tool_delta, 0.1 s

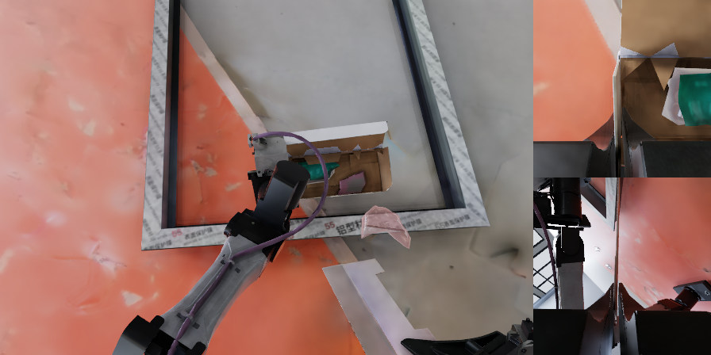R 197 551 -18, -48 66 59, 11 71 -70, 2. L 21 746 288, 4 61 79, 99 -14 6, 2. Camera 810, 0 93 38, 100 0 0

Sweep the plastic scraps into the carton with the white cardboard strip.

R500500500500500500498 L509493510495504493498
